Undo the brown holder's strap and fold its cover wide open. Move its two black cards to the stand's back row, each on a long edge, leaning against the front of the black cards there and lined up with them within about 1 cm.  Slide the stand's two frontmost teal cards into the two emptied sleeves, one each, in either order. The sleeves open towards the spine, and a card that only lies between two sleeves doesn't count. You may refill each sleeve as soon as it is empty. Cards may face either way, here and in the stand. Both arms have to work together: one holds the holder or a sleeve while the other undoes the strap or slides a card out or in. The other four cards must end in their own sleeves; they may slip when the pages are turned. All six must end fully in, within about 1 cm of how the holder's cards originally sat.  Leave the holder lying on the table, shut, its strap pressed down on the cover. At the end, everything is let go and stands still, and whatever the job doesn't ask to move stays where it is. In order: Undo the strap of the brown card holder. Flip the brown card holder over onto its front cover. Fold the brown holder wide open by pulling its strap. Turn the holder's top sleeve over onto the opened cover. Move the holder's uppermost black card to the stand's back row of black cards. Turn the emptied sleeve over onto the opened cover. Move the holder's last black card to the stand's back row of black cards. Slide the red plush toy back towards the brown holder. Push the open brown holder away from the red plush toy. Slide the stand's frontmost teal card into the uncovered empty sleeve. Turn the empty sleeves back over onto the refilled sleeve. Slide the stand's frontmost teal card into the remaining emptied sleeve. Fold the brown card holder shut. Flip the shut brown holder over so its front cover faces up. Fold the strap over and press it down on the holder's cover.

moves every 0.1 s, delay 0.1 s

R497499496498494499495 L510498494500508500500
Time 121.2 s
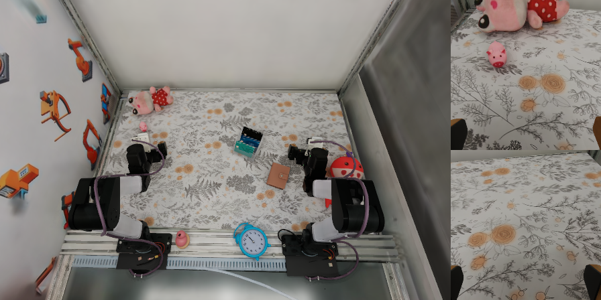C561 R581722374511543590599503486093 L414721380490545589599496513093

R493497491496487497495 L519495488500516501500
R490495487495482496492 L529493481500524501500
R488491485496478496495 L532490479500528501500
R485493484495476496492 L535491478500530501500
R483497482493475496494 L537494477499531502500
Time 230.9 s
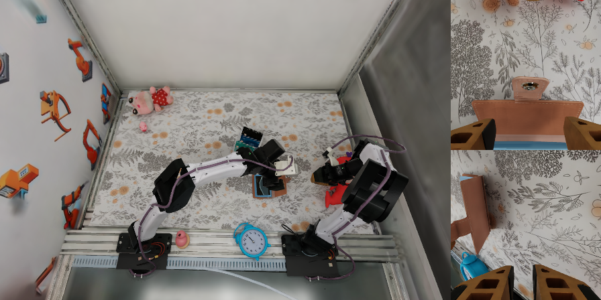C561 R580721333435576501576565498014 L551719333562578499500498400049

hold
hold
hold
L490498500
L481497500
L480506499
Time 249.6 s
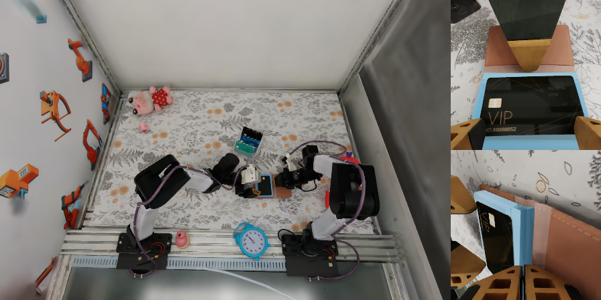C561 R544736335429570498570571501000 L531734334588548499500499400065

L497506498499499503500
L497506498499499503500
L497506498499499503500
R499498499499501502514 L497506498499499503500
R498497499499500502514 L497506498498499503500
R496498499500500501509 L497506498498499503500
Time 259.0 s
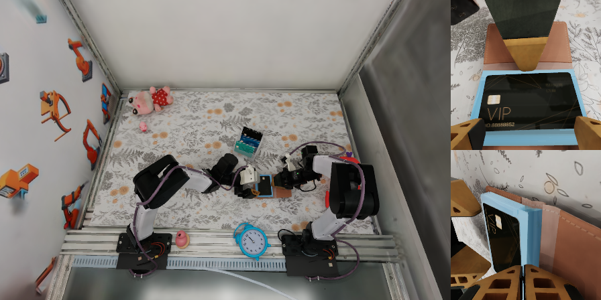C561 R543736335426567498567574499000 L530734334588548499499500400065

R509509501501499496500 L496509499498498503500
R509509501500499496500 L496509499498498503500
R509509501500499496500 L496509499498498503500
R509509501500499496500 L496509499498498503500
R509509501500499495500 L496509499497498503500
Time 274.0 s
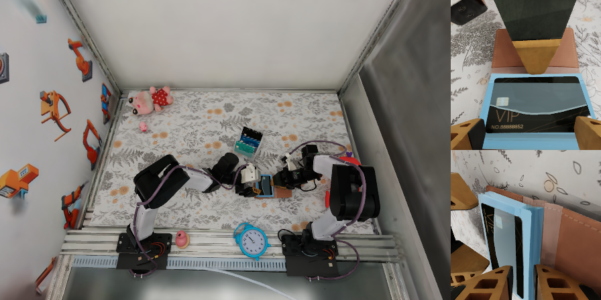C561 R543735335428570498570572500015 L531733335588548502501501400065

L494514495496500505500
L494514495497500505500
L494514495496500505500
L494514495496500505500
L494514495496500505500
L494514495496500505500
L494514495496500505500
L494513495497500505500
R499502500 L495512495497500504500
R499504499 L495511496497500504500
R498506499 L495511496497500504500
R497507499 L495511496497500504500
R497507499 L495511496497500504500
R498506497 L495511496497500504500
R498506497 L495510496497500504500
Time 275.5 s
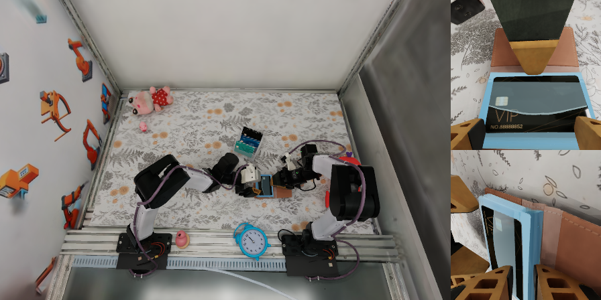C561 R543735336429571499571571500015 L531733335588548501501501400065

R498506496 L495510496498500504500
R498506496 L495510497498500504500
R498506496 L495510497498500504500
R498506496 L495509497498500503500
R498506496 L495509497498500503500
R499506496 L495509497498500503500
R499505496 L496509497498500503500
R499504496 L496509496498500503500
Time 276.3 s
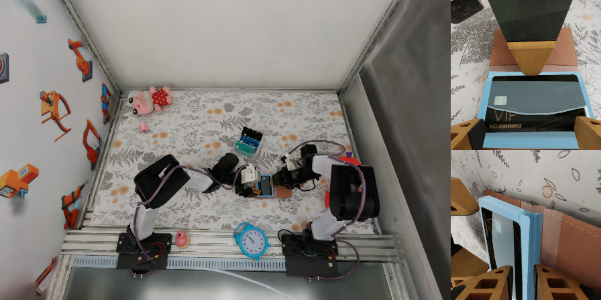C561 R543736336429571499571571500015 L531733335588548501501500400065

R499504496 L496509496498500503500
R499504495 L496509497498500503500
R499504495 L495509497498500503500
R499504495 L495509497498500503500
R499503495 L496509497498500503500
R499503495 L496509497498500503500
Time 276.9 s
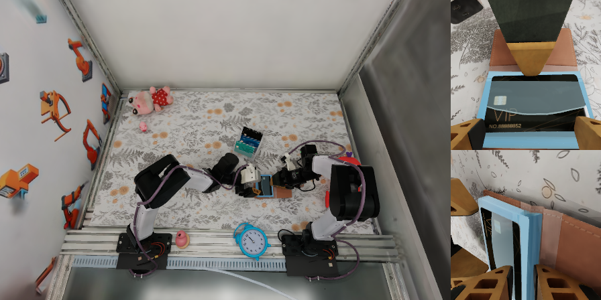C561 R543736336429571500571571500015 L531734335588548501501500400065

R499503496 L496509497498500503500
R499503495 L496509497498499503500
R499503495 L496508498499499503500
R499503496 L496508498499499503500
R499503496 L495508499499499503500
R499503496 L495508499499499503500
R499504496 L495508499499499503500
R499504496 L496508498499499503500
R499503496 L496508498499499503500
R499503496 L496508498499499503500
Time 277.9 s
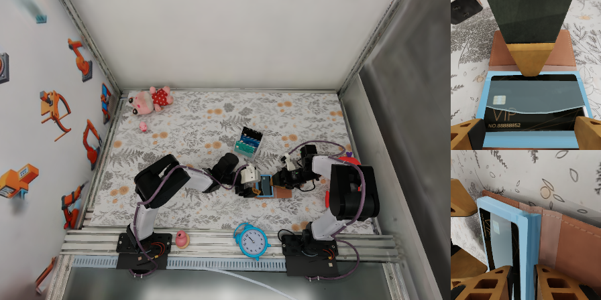C561 R543736336429571500571571500015 L531734335588548500501499400065

R499503496 L495508499499499503500
R499503496 L495508499499499503500
R499502496 L495508499499499503500
R499502496 L496508498499499503500
R499502496 L496508498499499503500
R499502496 L495508499499499503500
R499502496 L495508499499499503500
R499502496 L495508499499499503500
R499502496 L496508498499499504500
R499502497 L496508498499499503500
R499501497 L496508499499499503500
R499501498 L495508499499499504500
R499500498 L495508499499499504500
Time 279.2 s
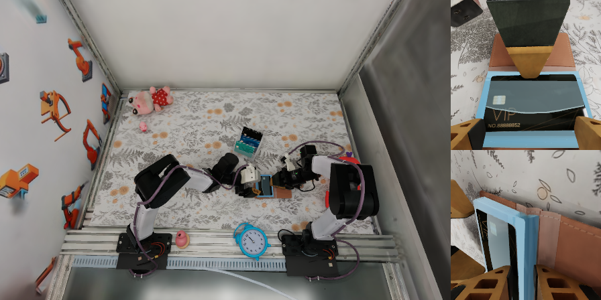C561 R543737336429571499571571500015 L531734335588548500501499400065

R499500498 L495508499499499504500
R499500498 L495509499499499504500
R499500498 L495508499499499504500
R499500498 L495508499499499504500
R499500498 L495509499499499504500
R499500498 L495508499499499504500
R499499498 L495508499499499504500
R499499498499499501495 L495508499499499504500
R499500498499499500495 L495508499499499504500
R499500498499499500495 L496508499499499504500
R501501498499499499495 L496508499499499503500
R501501498499499499495 L495508499499499503500
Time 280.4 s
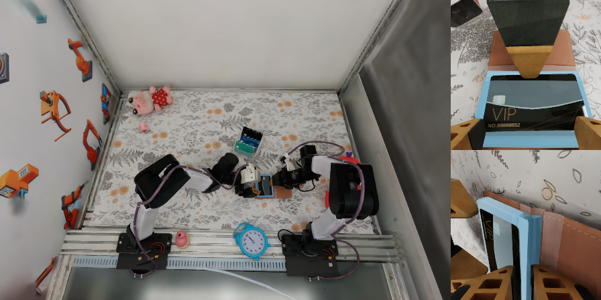C561 R542736336427569499569573500007 L531734335588548500500499400065

R502502498499499498495 L496508499499499503500
R503503498499500497495 L496508499499499503500
R503503498499499497500 L496508499499499503500
R503503498499499497500 L496508499499499503500
R503503498499499497508 L496508499499499503500
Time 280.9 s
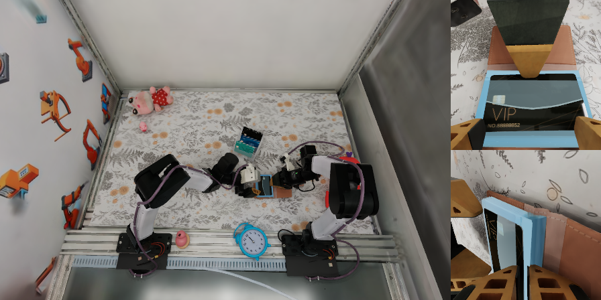C561 R542736336427568499568573500005 L530734335588548500500499400065

R503503498499500497500 L496508499499499503500
R503503498499500497500 L496508499499499503500
R503503498499499497500 L496508499499499503500
R503503498499499497500 L496508499499499503500
R503503498499499497500 L496508499499499503500
R503503498499499497500 L496508499499499503500
R503503498499499497500 L496508499499499503500
R503503498499499497500 L496508499499499503500
R503503498499499497500 L496508499499499503500
R503503498499499497500 L496508499499499503500
R503503498499499497500 L496508499499499503500
R503503498499499497500 L496508499499499503500
R505502499499499497500 L496508499499499503500
R506501500499499497500 L496508499499499503500
R509502500499499497500 L496508499499499503500
R512502500499499497500 L496508499499499503500
R512502500500499496500 L496508499499499503500
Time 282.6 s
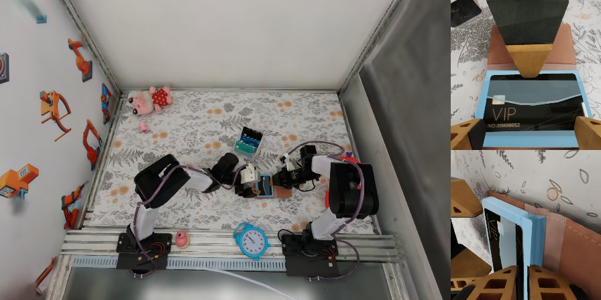C561 R542736336426567499567574500005 L530734335588548500500499400065

R510502500500499496500 L496508499499499503500
R510502500500500495500 L496508499499499503500
R510502500500500495500 L496508499499499503500
R510502500500500495500 L496508499499499503500
R510502500500500495500 L496508499499499503500
R510502500500500495500 L496508499499499503500
R510502500499500495500 L496508499499499503500
R510502500500500495500 L496508499499499503500
R509502500500500495500 L496508499499499503500
R509502500500500495500 L496508499499499503500
R509502500499500495500 L496508500499499503500
R509502500499500495500 L496508499499499503500
R509502500499500495500 L496508499499499503500
R511502500499500495500 L496508499499499503500
R513502500499500495500 L496508499499499503500
R515502500499500496500 L496508499499499503500
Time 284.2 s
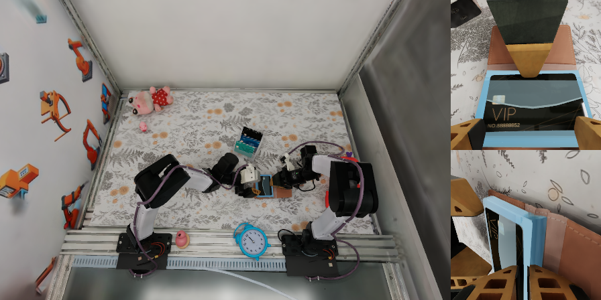C561 R542736336425567498567575501005 L530734335588548500500499400065

R517502500499500495500 L496508499499499503500
R516502500499501495500 L496508500499498504500
R513502501499501494500 L496508500499498504500
R510502501500501494500 L496508500499498504500
R510502501499501494500 L496508500499498503500
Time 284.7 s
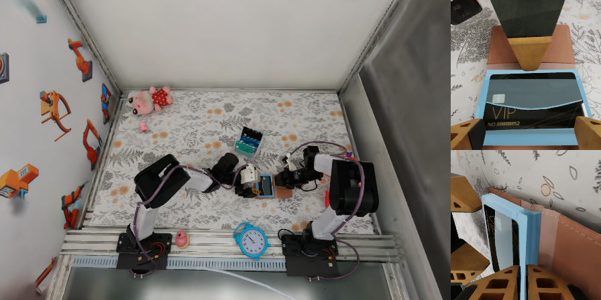C561 R544736336425566498566575502003 L530734334588548499500499400065

R510502502499501494500 L496508500499498503500
R510502502499501494500 L496508500499498503500
R510502502499501494500 L496508500499498504500
R509502502499501495500 L496508500499498504500
R509502502499501495500 L496508500499498504500
R509502502499501495500 L496508500499498503500
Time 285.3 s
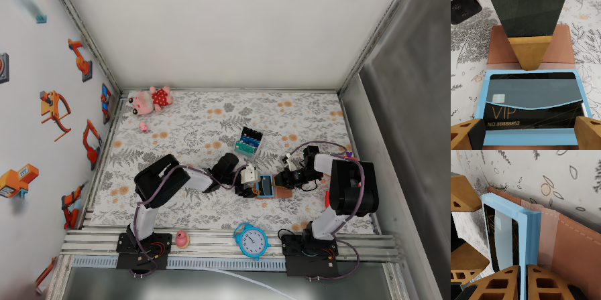C561 R544736336425566498566575502003 L530734334588548499500499400065

R509502502499502495500 L496507500499498503500
R509502502499502495500 L496507500499498503500
R509502502499502495500 L496507500499498503500
R509503502499502495500 L496502500499498504500
R509502502499502495500 L496497500499498504500
R509502502499502495500 L495492500499498503500
R509502502499502495500 L494487500499498503500
R509502502499502495500 L495488500499498503500
R509502502499501495500 L496488501
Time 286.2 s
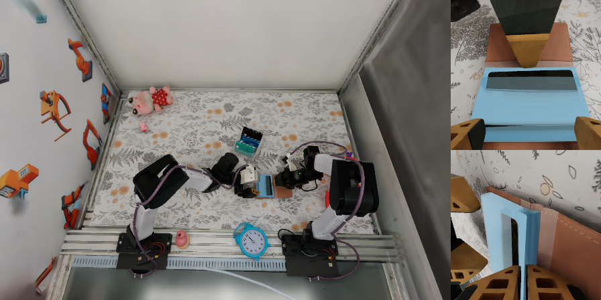C561 R544736335426567498567574502003 L529734334586550499499498400065

R507501502499501496508 L498489503
R504500502500501497500 L499488504
R502499503 L500488504
R500497503 L500487504
R497494503501501503500 L507477509505498495500
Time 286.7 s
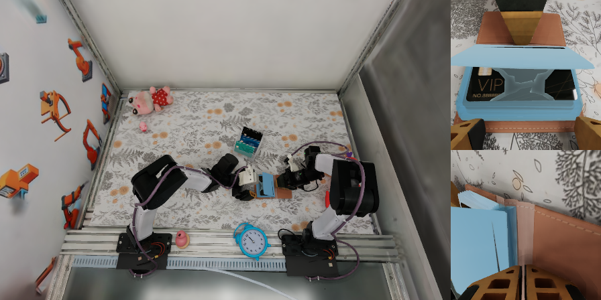C561 R548739335432573497573568501001 L527737332583556496500493400065

R495492504501501505500 L509474510506498493500
R494492504501501505500 L510474510506498493500
R494492504501501505500 L509474511506498493500
R494492504501501505500 L509474511506498493500
R494492504501501505500 L509474511506498493500
R494492504501501505500 L509474510506498493500
R494492504501501505500 L500500500500500500500
R494492504501501505500
R494492504501501505500
R494492504501501505500
R494492504501501505500
R495493503501501504500 L500500500
R495493504501501504500
R495493503501501504500
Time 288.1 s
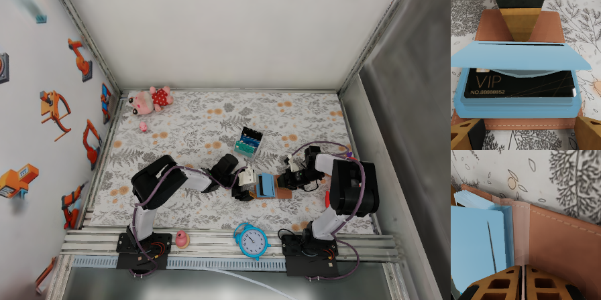C561 R548739335432573497573568501001 L526737332583556496500494400065

R495493504501501504500
R495493504501501504500
R495493504501501504500
R495493503501501504500
R495493504501501504500
R495493503501501504500
R496494503501501503500
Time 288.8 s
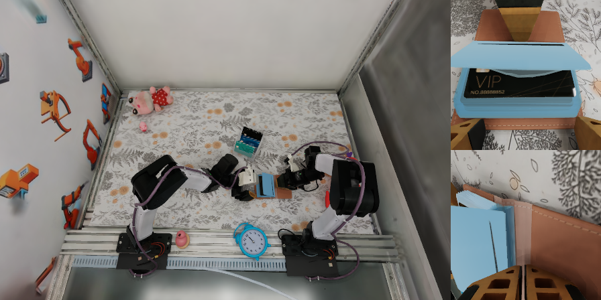C561 R547739335431572497572569501001 L526737332583556496500494400065

R496494503501501503500
R496494503501501503500
R496494503501501503500
R496494503501501503500
R496494503501501503500
R497495503
R498496503
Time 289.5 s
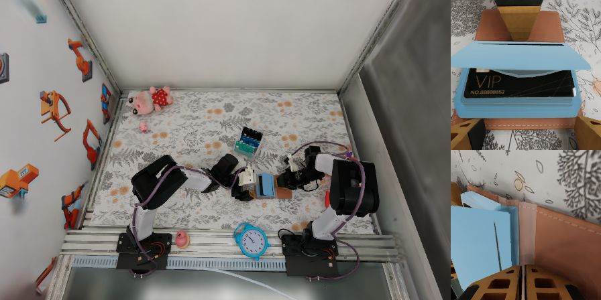C561 R547738335429571497571571500001 L526737332583556496500494400065

R499497502
R499497502
R499498502
R500498502
R500498502
R500498502
R500498501
R500498501
R500498501
R500498501
R500498501
R500498501
R500498501 L505486506503499496500
L510472511506498493500
L510473511506498493500
L509473510505498493500
L509474511505498493500
L509474510505498493500
L510474510505498493500
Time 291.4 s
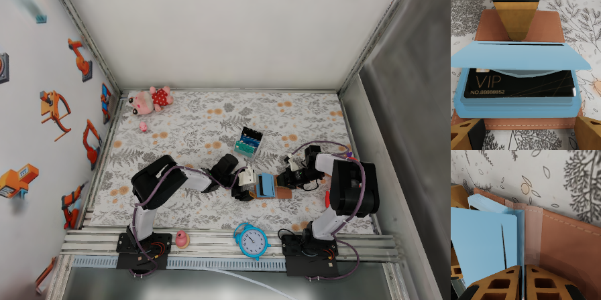C561 R547737336429570498570571501001 L526737332583556496500494400065

L510474510505498493500
L510474510505498493500
L509473510505498493500
L509474510505498493500
L509474510505498493500
L510473510505498493500
L510474510505498493500
L510474510505498493500
L500500500500500500500
hold
hold
hold
hold
L500500500
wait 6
L501494501501500499500
L502489502502500498500
L503484502503500497500
L503478503503500496500
L504473504504500495500
L505468505505500494500
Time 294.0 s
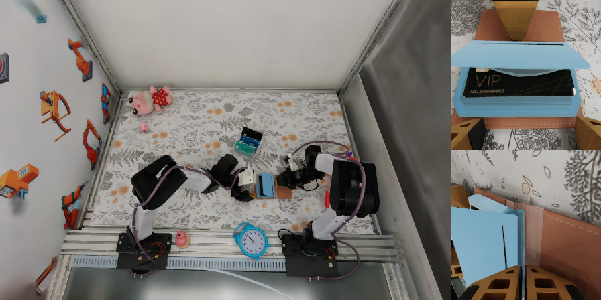C561 R547737336429570498570571501001 L526737331583556496499494400065

L508470505505500493500
L511472507506499493500
L514474508506498492500
L515476510506497492500
L517477510506497493500
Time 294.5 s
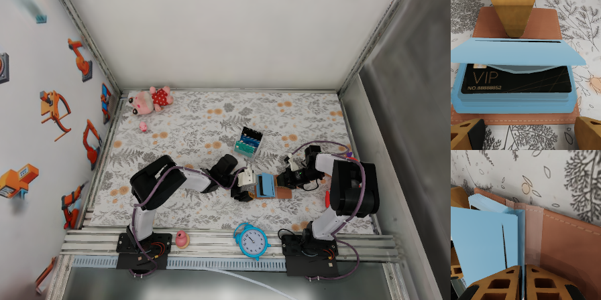C561 R547737336429570498570571501001 L526737331582557496500493400065

L519478509506498493500
L521479510506498492500
L523479510505499492500
L524480510505499493500
L525481510505499493500
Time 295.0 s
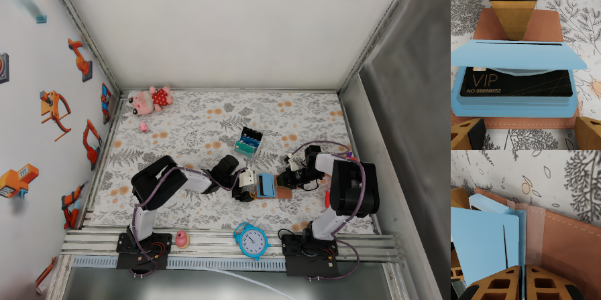C561 R547737336429570498570571501001 L527737331583556497500494400065

L523481510505499493500
L521481509505499493500
L520481508505499493500
L519481508505499493500
L519481508505499493500
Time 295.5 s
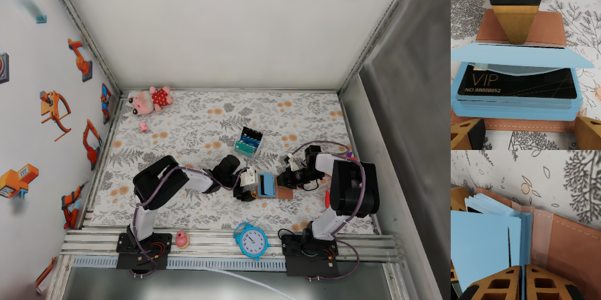C561 R547737336429570498570571501001 L528737331583556497501494400065

L519481508505499494500
L519481508505499494500
L519481508505499493500
L519481508505499493500
L519481508505499493500
L519481508505499494500
L519481508505499494500
L519481508505499493500
L500500500500500500500
hold
hold
hold
hold
L500500500
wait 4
R500500500500500500508
hold
L503484502502500497500
L505468504505500494500
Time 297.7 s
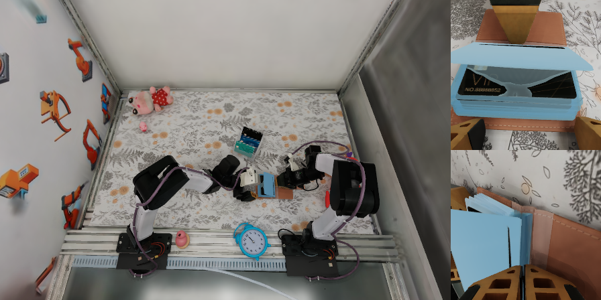C561 R547737336429570498570571501000 L528737331583556497501494400065

L507456505507500492500
L508445506508500490500
L511445509509500489500
L514446512510500487500
L516453513511500487500
L517457514510500487500
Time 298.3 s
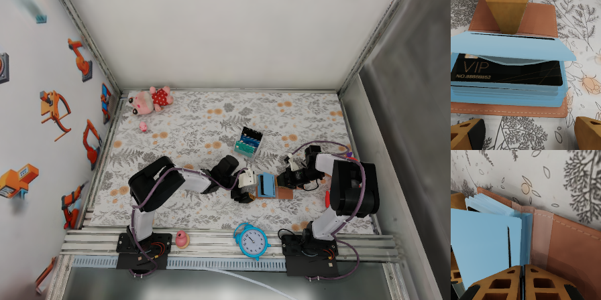C561 R547737336429570498570571501000 L525737329581559495501491400065

L516460514510500488500
L516463513510500488500
L516466513509500489500
L516469513509500489500
L515471513508500490500
L515474512508500490500
L515474512508500490500
L515474512508500490500
L515474512508500490500
L514474512508500490500
L514474512507500491500
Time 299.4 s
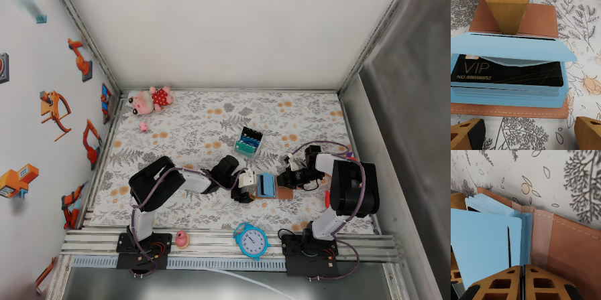C561 R547737336429570498570571501000 L526737329581559496501492400065

L514474511507500491500
L514474511507500491500
L514474512507500491500
L514474511507500491500
L514474511507500491500
L514474512507500491500
L514474511507500491500
L514474511507500491500
L500500500500500500500
hold
hold
L501498501
L501499501
L500500500
L500500500500500500500
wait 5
L504493503502500498500
L507485506504500496500
L507486506504500496500
L507486506503500496500
L507486506503500496500
L507486506503500496500
L507486506503500496500
L507486506503500496500
L507487505503500496500
L506487505503500496500
L506487505503500496500
L506487505503500496500
L506487505503500496500
L506487505503500496500
L506488505503500496500
L506488504503500497500
L506488504503500497500
L506488505503500497500
L506488505503500496500
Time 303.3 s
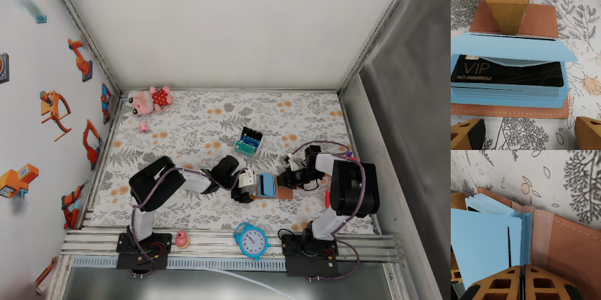C561 R547737336429570498570571501000 L526737329581559496501492400065

L506488505503500496500
L506488505503500496500
L506488505503500496500
L506488504503500496500
L506488504503500496500
L506488505503500496500
L506488505503500496500
L506488505503500496500
L506488504503500496500
L506488504503500496500
L506489504503500496500
L505489505503500496500
L505488505503500496500
L506488505503500496500
L506489504503500496500
L506488504503500496500
L506489504503500496500
L506488504503500496500
L506488504503500496500
L505489505503500496500
L506488505503500496500
L506488505503500496500
L506488504503500496500
L506489504503500496500
L506489504503500496500
L506488505503500496500
L505489505503500496500
L506488505503500496500
L506488504503500496500
L506488504503500496500
L506488504503500496500
L506488505503500496500
L505488505503500496500
L505489505503500497500
L505489504503500497500
L506489504503500497500
L505490504503500497500
L505489504503500497500
L504490504503500497500
L505490504503500497500
L504490504503500497500
L504490504503500497500
L504490504503500497500
L505490504503500497500
L504490504503500497500
L504490504503500497500
L504490504502500497500
L504490503502500497500
L504490503502500497500
L504491503503500497500
L504490503502500497500
L504491503502500497500
L506488505504499497500
L508485506505498498500
L509482508506496498500
L510480508506495499500
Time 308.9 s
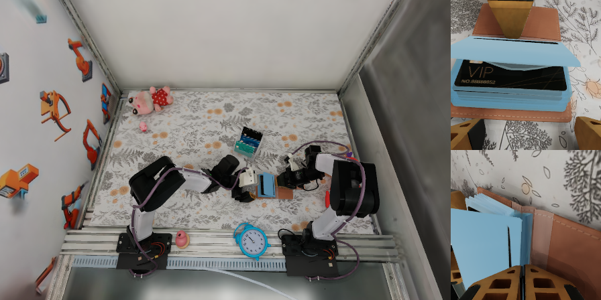C561 R547737336429570498570571501000 L527736331581558498502494400065

L510483506505496499500
L510486506504497498500
L509490506503498498500
L509494505502498498500
L510496504501498498500
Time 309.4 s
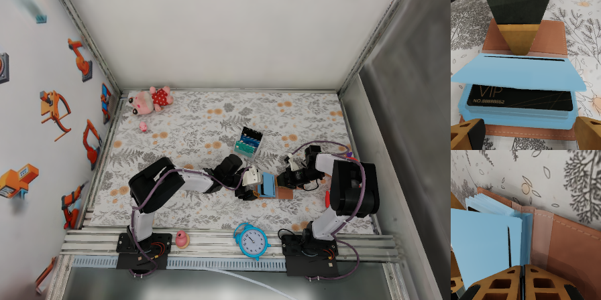C561 R547737336429570498570571501000 L530733332582558502504497400065

L511498503
L508500503
L506503503
L503505502
L503506502
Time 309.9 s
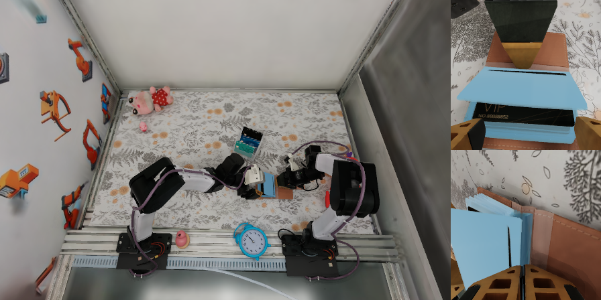C561 R547737336429570498570571501000 L532732332583556502504498400065

L503505502
L503505502
L503505502
L503505502
L503504502
L503500501
L503499501
L502498501
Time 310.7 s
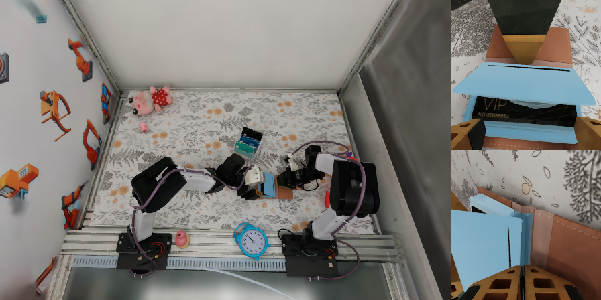C561 R547737336429570498570571501000 L532733333582557503505497400065

L502498501
L502498501
L502498501
L502498501
L502498501
L502499500
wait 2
